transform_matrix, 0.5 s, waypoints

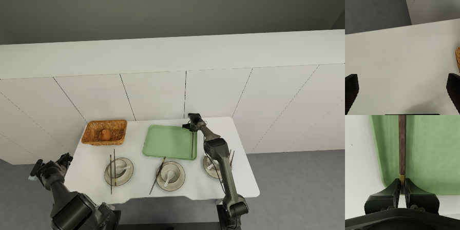R 542 -196 24, 25 -4 -97, 16 99 0, 7. L 201 535 210, 33 37 -87, 93 -25 25, 99. Camera -115 -40 987, 65 0 -76, -4 -100 -3
right matrix: -0.954 0.165 0.249 0.542 0.159 0.986 -0.043 -0.196 -0.252 -0.001 -0.968 0.024; gripper: 0.007
left matrix: 0.122 0.934 0.335 0.201 0.894 -0.250 0.372 0.535 0.432 0.254 -0.866 0.210; gripper: 0.099

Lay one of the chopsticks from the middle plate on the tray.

right matrix: -0.952 0.166 0.256 0.543 0.159 0.986 -0.045 -0.197 -0.260 -0.002 -0.966 0.020; gripper: 0.022
left matrix: 0.134 0.931 0.339 0.201 0.893 -0.262 0.365 0.535 0.429 0.254 -0.867 0.210
